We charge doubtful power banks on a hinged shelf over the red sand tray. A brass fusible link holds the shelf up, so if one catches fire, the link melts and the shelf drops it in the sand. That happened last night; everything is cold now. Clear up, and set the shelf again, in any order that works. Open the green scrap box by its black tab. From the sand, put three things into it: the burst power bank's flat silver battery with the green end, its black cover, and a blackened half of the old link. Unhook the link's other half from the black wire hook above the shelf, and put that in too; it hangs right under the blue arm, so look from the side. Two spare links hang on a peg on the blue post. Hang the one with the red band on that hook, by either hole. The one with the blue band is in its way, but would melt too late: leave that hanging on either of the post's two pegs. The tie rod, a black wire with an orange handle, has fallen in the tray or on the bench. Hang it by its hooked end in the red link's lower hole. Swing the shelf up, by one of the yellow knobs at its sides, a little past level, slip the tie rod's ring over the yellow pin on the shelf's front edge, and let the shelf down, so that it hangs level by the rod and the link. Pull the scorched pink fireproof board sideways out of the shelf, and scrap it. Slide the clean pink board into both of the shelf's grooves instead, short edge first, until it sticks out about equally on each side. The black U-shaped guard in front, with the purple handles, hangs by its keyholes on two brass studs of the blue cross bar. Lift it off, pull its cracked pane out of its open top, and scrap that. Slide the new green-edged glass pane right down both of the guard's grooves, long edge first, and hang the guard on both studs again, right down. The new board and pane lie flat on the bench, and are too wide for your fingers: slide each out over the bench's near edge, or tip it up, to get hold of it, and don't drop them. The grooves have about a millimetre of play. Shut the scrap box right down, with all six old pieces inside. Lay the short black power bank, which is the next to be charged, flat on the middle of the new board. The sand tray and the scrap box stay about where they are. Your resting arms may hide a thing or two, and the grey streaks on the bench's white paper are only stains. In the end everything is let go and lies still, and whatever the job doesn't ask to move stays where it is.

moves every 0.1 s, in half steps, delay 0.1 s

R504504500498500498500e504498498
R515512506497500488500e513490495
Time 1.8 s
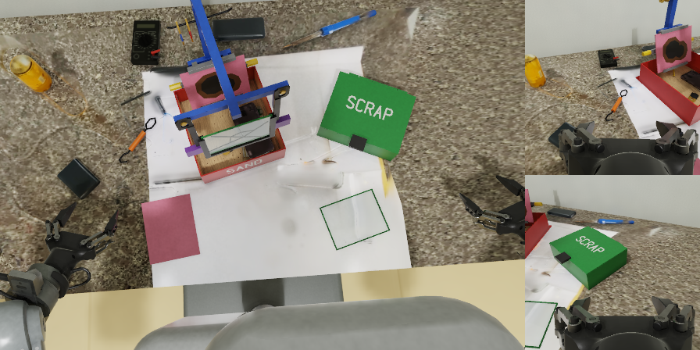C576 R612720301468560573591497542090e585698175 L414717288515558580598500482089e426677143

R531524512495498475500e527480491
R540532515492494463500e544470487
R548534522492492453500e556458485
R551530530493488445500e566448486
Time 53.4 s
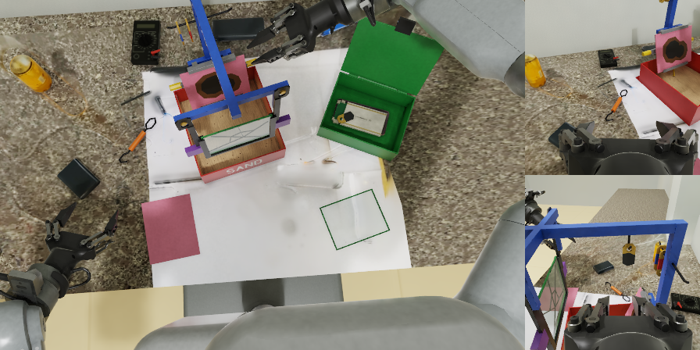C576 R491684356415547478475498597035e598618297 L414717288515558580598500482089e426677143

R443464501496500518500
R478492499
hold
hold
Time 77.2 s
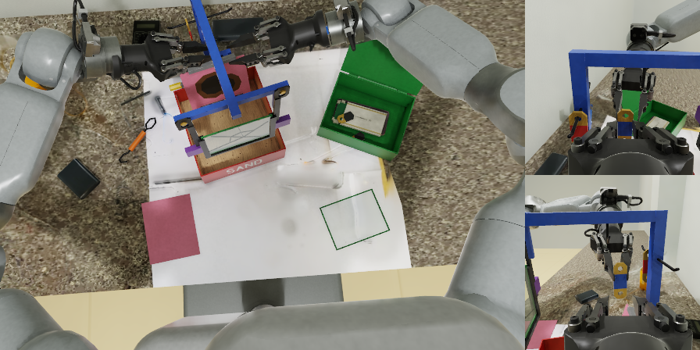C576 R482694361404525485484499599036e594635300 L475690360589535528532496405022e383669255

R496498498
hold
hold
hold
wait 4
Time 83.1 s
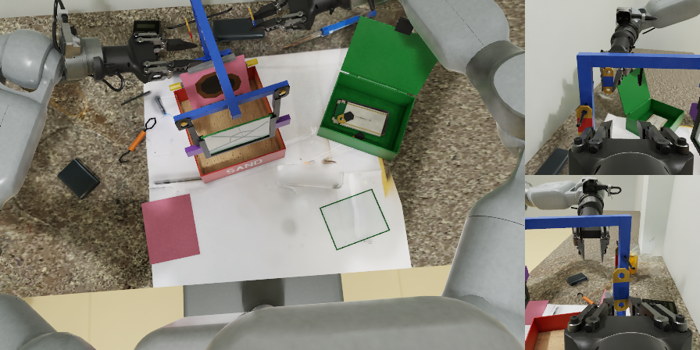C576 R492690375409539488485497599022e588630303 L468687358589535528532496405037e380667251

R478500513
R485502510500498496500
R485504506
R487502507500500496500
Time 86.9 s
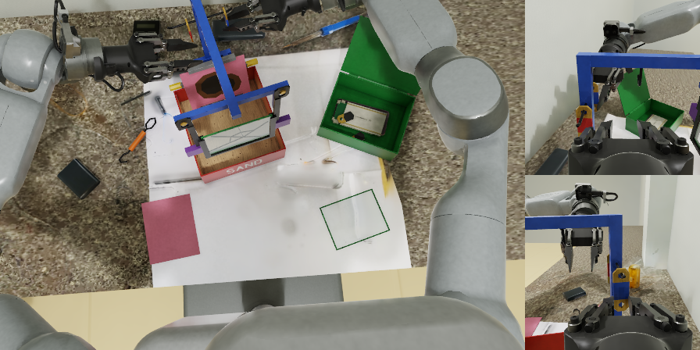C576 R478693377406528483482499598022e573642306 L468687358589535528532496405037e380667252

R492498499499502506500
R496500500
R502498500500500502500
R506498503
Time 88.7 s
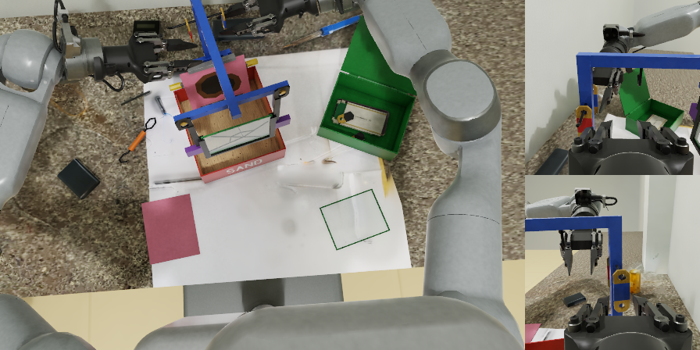C576 R477693376405525483482500598036e572644306 L468687358589535528531496405037e380667251

R533492510 L430510500500496502500
R539490511 L438506517502492504500
R539488511 L447506524503492504500
R535490510 L452502526504492502500
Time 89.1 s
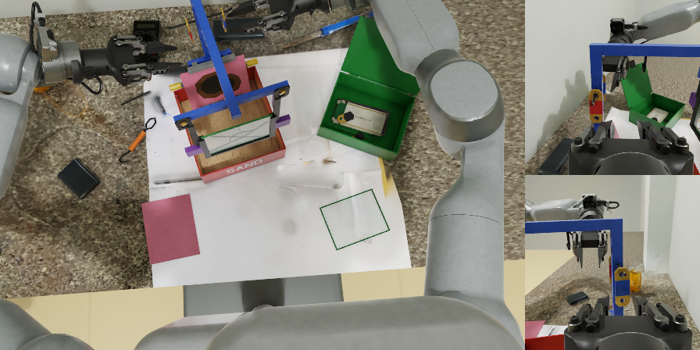C576 R484691377405525482482500598036e573644306 L455689359588536531534498406037e378665249

R519494508 L478496530504496502500
R507496505 L498494530
R504498502 L511490527502502500500
L505496523
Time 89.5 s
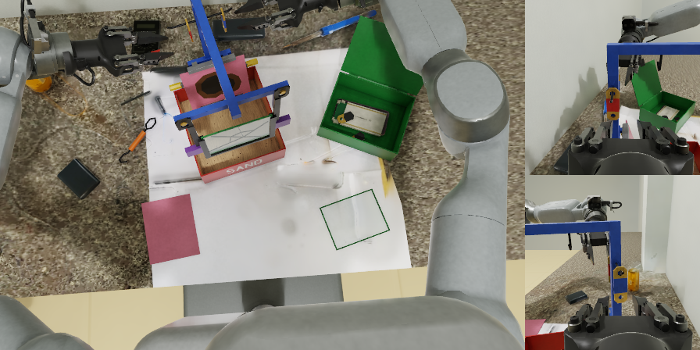C576 R486690378405525483483500599036e575643306 L453688363587537532535500406037e379665251

L502494520500502502500
R504502500 L500496516
R504502500 L500494514
L501498512
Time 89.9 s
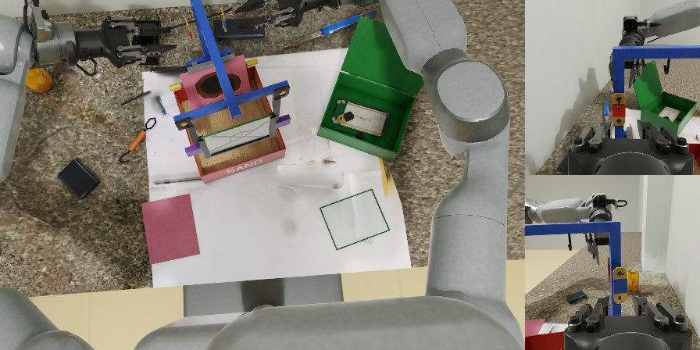C576 R486690378405525484483500599036e575643306 L455688367588537531533500406037e381664256

L501498510
L501498510
L499498510500500502500
L499498506
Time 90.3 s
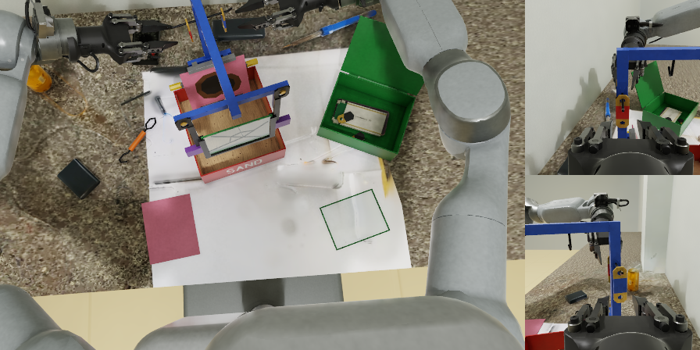C576 R486690378405525484483500599036e575644306 L455687368587538531533500406037e382664257

L498498504
hold
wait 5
L511506505
L523510509
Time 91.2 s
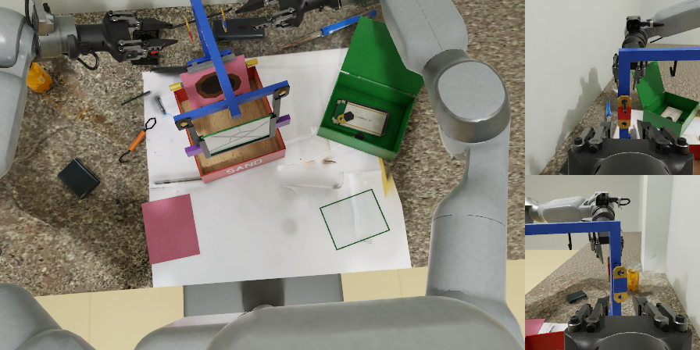C576 R486690378405525484483500599036e575644306 L455687369587538531533500406037e382664258

L533514510
L529514510
L527514507
L525514507
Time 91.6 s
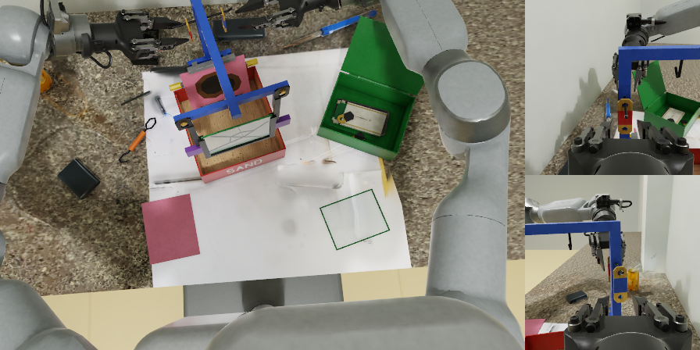C576 R486690378405525484483500599036e575644306 L461689371587538531533500406037e385665260

L517510506
L510506503
L502504502
hold
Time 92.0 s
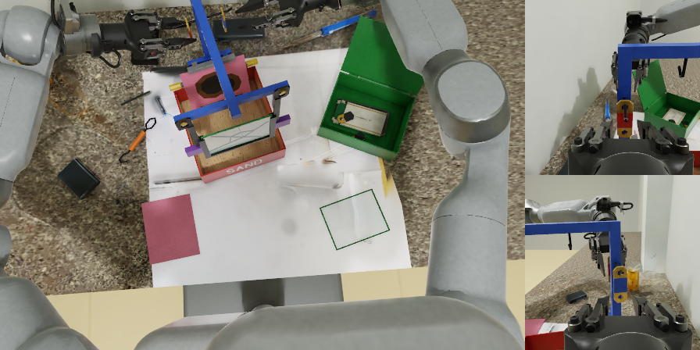C576 R486690378405525484483500599036e575644306 L464691372587538531533500406037e386666262

L502502500502500498494
L502502500502500498494
L500500500500500500487
L500498502500500500487
L500496502500500500487
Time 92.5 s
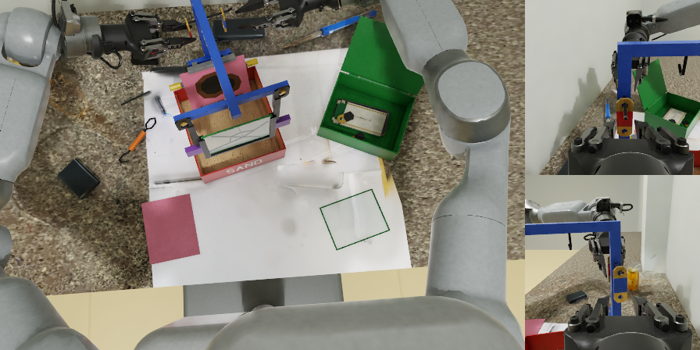C576 R486690378405525484483500599036e575644306 L464691372587538531533500406027e386667261

L502498500500500500487
L502498500500500500488
L502498500500500500494
L500498500500500500494
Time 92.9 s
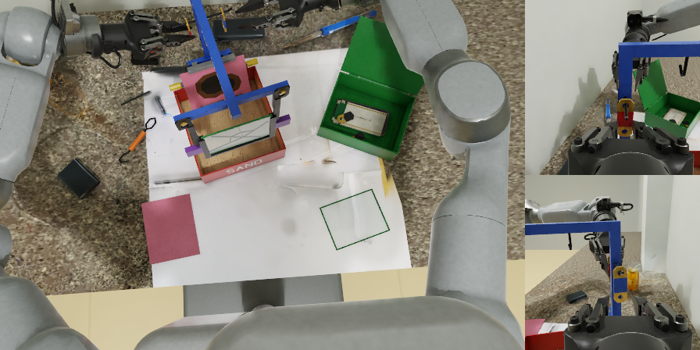C576 R486690378405525484483500599036e575644306 L464691372587538531533500406022e386666262

L498496498500500500494
L494494497500502500504
L487494494500502504500
L480496496499500506500
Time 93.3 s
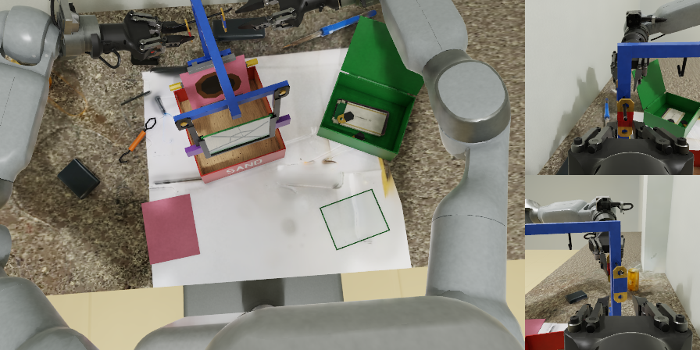C576 R486690378405525484483500599036e575644306 L463691371587538530533500405022e386666261

L479496493499500506500
L479496491499500506500
L479496493497500506500
L479496493497500506500
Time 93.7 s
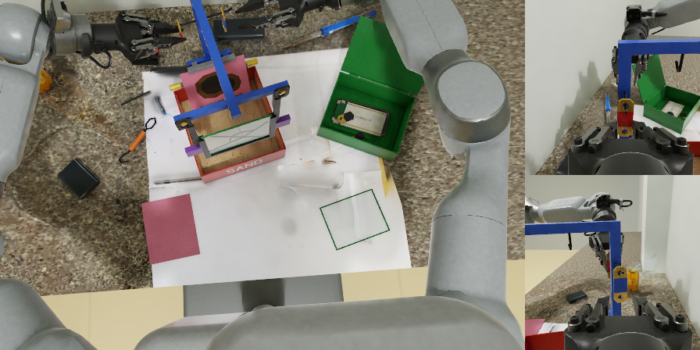C576 R486690378405525484483500599036e575644306 L459691370586542530533500406022e384664261

L481496494497500510500
L479496491496500516500
L483488492496500518500
L483488494496500518500
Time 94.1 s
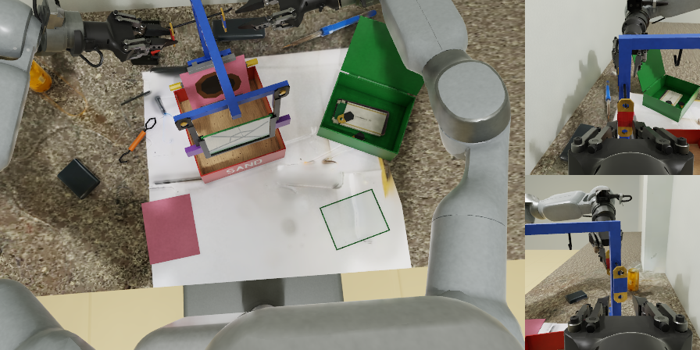C576 R486690378405525484483500599036e575644306 L455691369581551529533500406022e382661260

L490490497497502510500
L492492497
L488496497
L487494494
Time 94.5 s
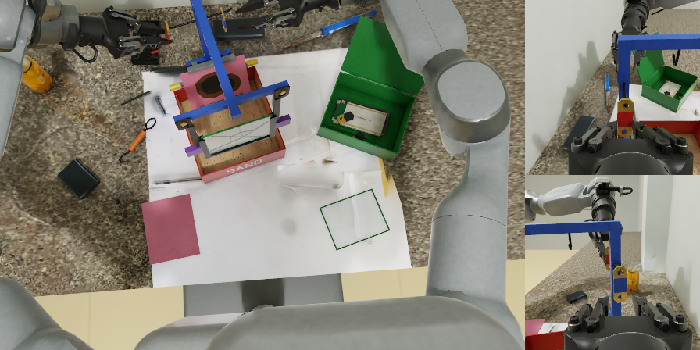C576 R486690378405525484483500599036e575644306 L453689368578556527532500405022e381658261

L490494497
L492494497e491486495
L492494497e489484493
L486498498
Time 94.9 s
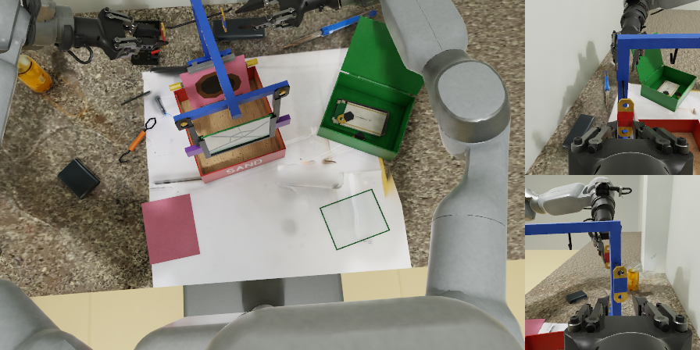C576 R486690378405525484483500599036e575644306 L451689367579556527532499405022e380656260

L490498499
L494498499
hold
hold
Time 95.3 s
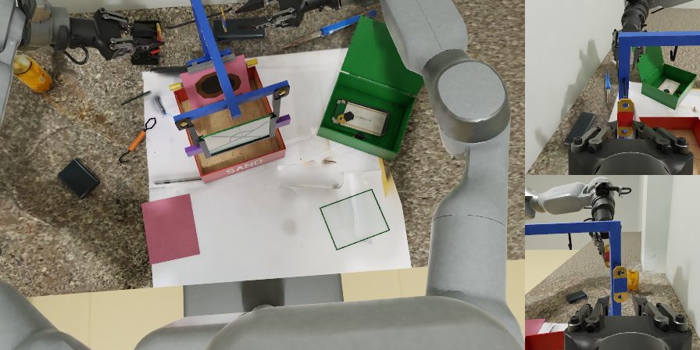C576 R486690378405525484483500599036e575644306 L449689367578556527533500405022e379656258

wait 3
L521496478503498494500
L543492459505498489500
L551498448503502488500
L557498446504502486500
L555496446504500484500
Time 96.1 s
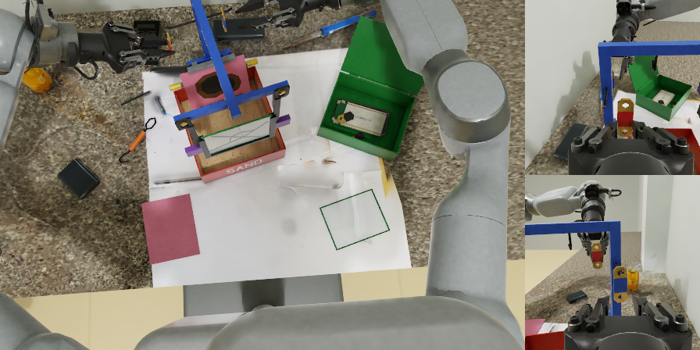C576 R486690378405525484483500599036e575644306 L456687360582549529534500406022e376658252

L551498446504502486500
L556496450506502487500
L560496453506500483500
L553500458504500484500
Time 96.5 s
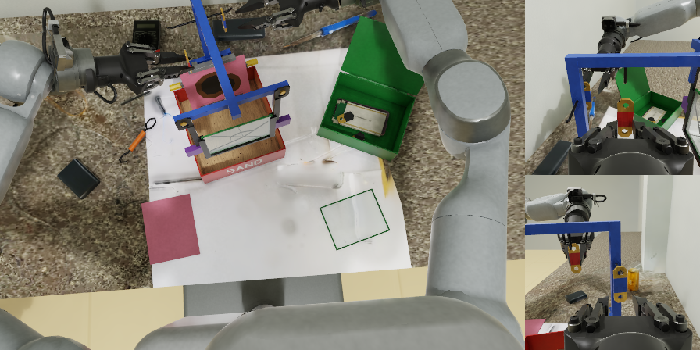C576 R486690378405525484483500599036e575644306 L468685350587537532534500406022e374663244

L557506475506500481500
L567506492509498475500e525556491
L551512494504500482500e523548497
L540512515502502486500
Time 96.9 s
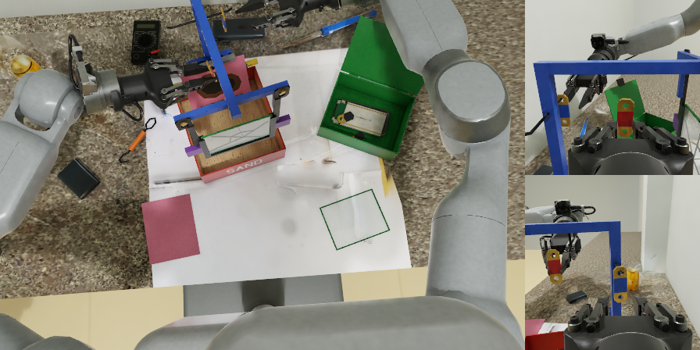C576 R486690378405525484483500599036e575644306 L478687347591524533535499406022e376669241

L539510543506500485500
L543518542504500486500
L529508542501500488500
L519494547503500488500
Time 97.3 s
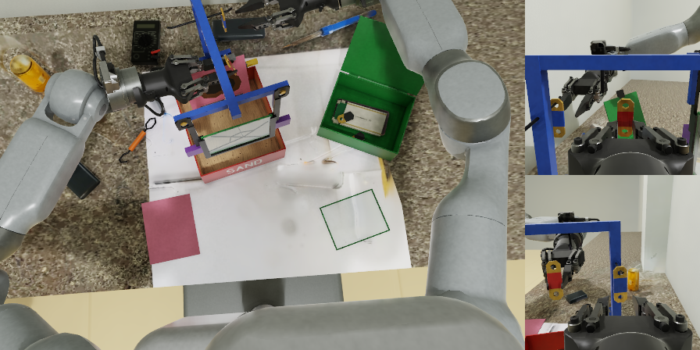C576 R486690378405525484483500599036e575644306 L486688353593514533534499406022e382676246

L512490534503500490500
L486464516501502494500
L467432508501502494500
L471442509e496494500
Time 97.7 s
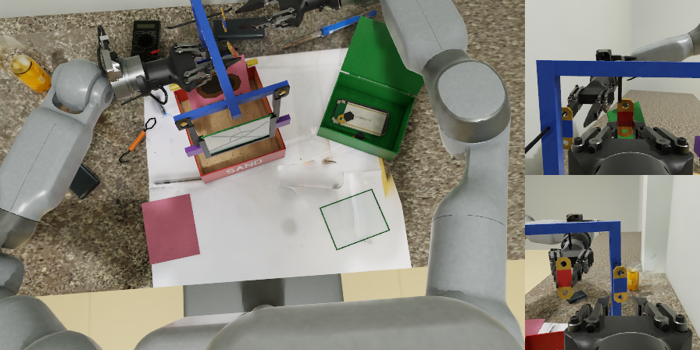C576 R486690378405525484483500599036e575644306 L486683358594508532532498405022e386678251

L492482503e502506498
L506504497
L504504498
hold
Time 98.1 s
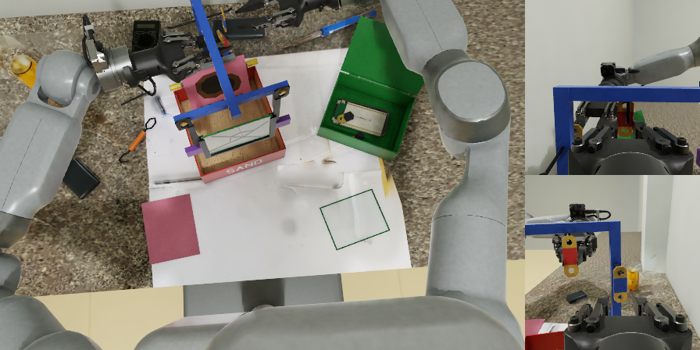C576 R486690378405525484483500599036e575644306 L483678359594506532533499405022e385677250

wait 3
L498504498
L495504495500498502500
L489504495
L486504496
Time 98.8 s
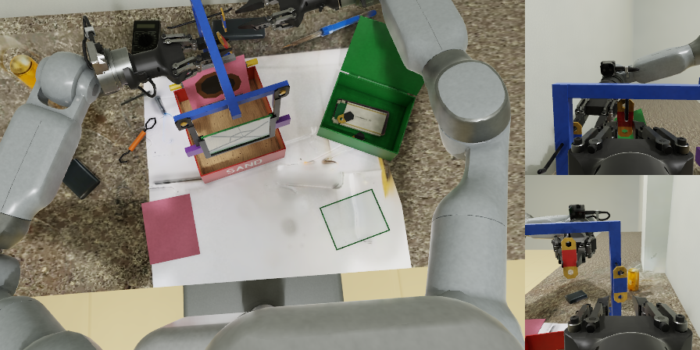C576 R486690378405525484483500599036e575644306 L483679358594507533533498406022e385677250

L488506497500500504500
L486506496499500506500
L486506496497500508500
L488506497497500510500
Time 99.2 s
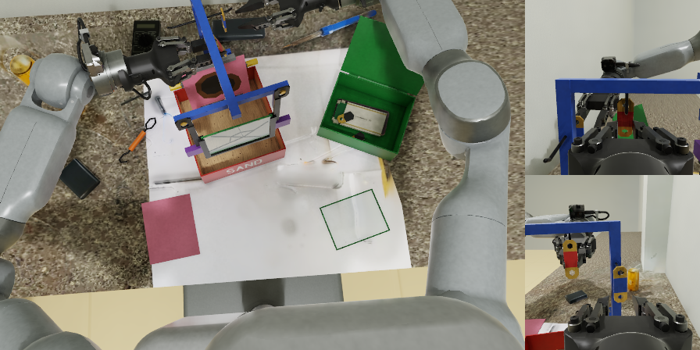C576 R486690378405525484483500599036e575644306 L480681358594510533533499406022e384676249

L494502497499500506500
L494502497499500510500
L493504495496500514500
L492500497496500514500
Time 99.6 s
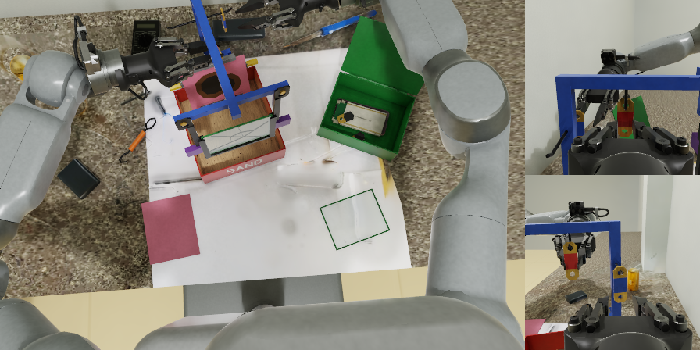C576 R486690378405525484483500599036e575644306 L478682357593519533533499406022e382673249

L492502497496500514500
L492502497494500515500
L492500499497500512500
L496498500499500508500
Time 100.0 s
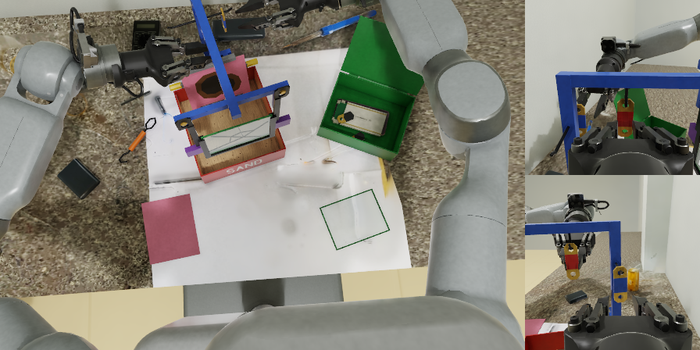C576 R486690378405525484483500599036e575644306 L477683356591527532534498406022e381670249

hold
hold
L500500500500500500515
L500500500500500500515
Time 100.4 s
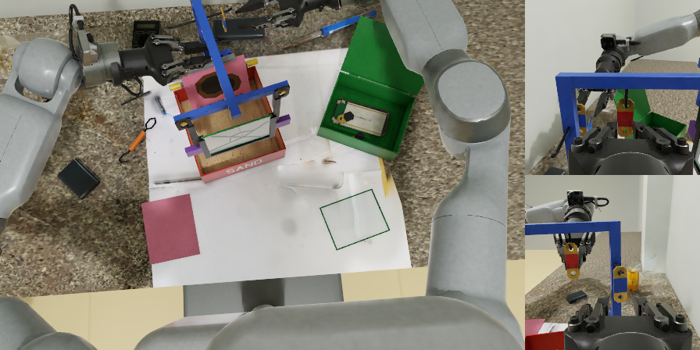C576 R486690378405525484483500599036e575644306 L477683356590530532534499406023e380669250

L500500500500500500512
hold
hold
hold
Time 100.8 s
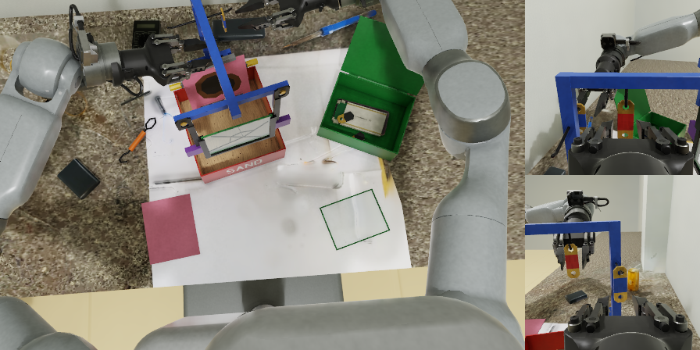C576 R486690378405525484483500599036e575644306 L477683356590530532534499406035e379669249

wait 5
L471492490
L444484481
L453488488
L463516487495494507500
L458540481488492515500
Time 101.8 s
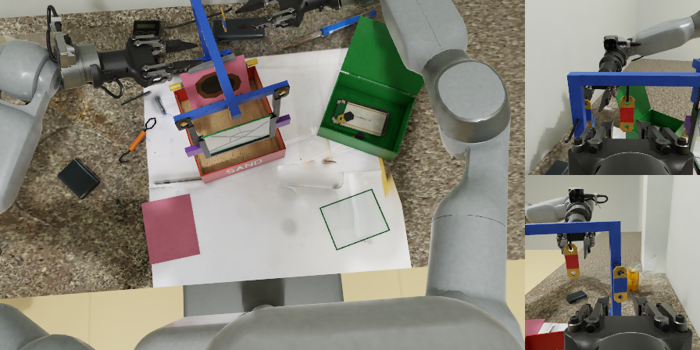C576 R486690378405525484483500599036e575644306 L468682353589532533535498406035e376666245

L465530488490492513500
L475536491490492515500
L469552486486488518500
L467550488486488516500
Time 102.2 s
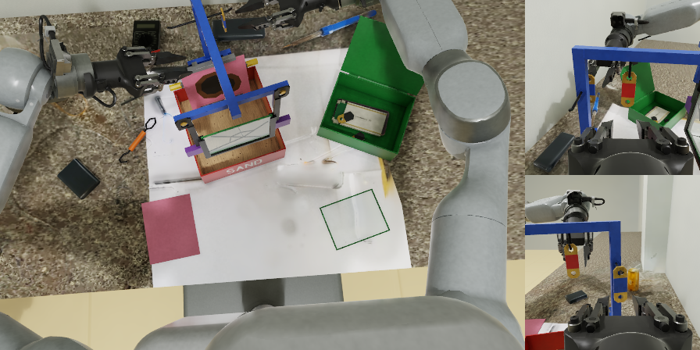C576 R486690378405525484483500599036e575644306 L462689352583543535541495409035e374664242

L469550486486490518500
L465558486483488520500
L467548490488488517500
L469550490488488519500
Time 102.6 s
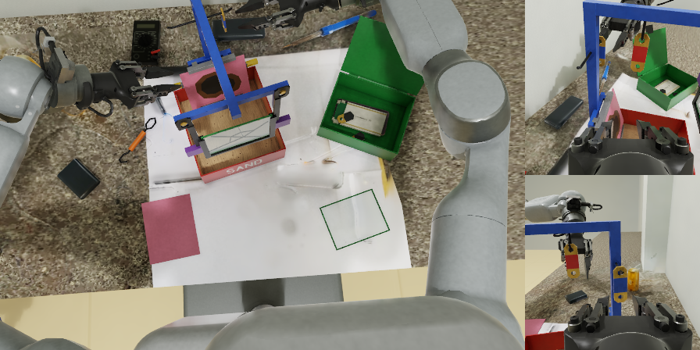C576 R486690378405525484483500599036e575644306 L454699350573557537550492414035e372661239

L465558486483488522500
L469548488486490516500
L467546490488490517500
L461558487483486520500e485442510
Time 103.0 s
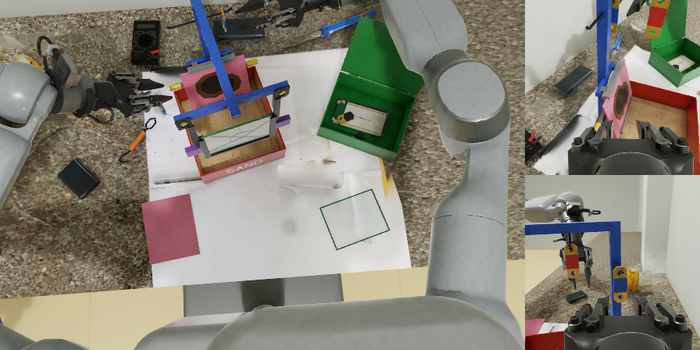C576 R486690378405525484483500599036e575644306 L447710347562570536558490419035e371659238

L469550488486488518500e480422518
L459550487487490521500
L461558485483488522500
L465552488485490520500e500418536
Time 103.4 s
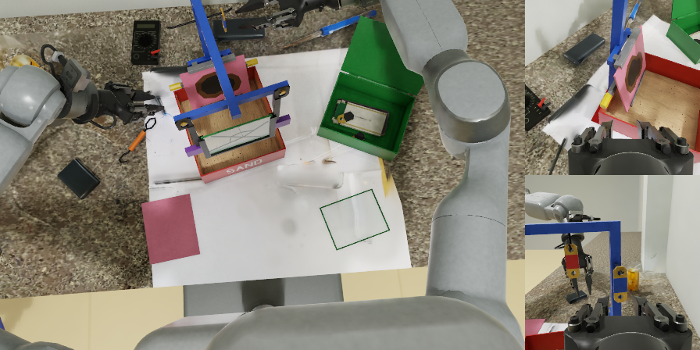C576 R486690378405525484483500599036e575644306 L441720345549580534566490426035e368646242

L459552489485490522500
L455558487483488522500
L461550487485490520500
L459552489485488520500
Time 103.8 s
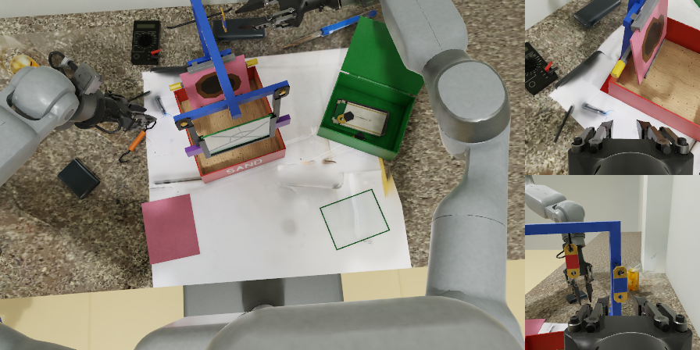C576 R486690378405525484483500599036e575644306 L433732343533590527574493433035e371631251

L461552489485488520500
L463548487488490519500
L477528493493494511500
L481524494493496509500e521476529
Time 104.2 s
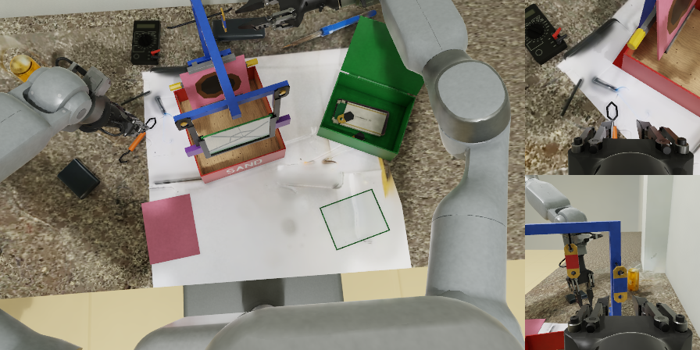C576 R486690378405525484483500599036e575644306 L427740341522595522579496439035e375624259

L480524498493496509500e524476533
L480522498495496509500
L482520498495494509500
L488518497495496507500e523480527
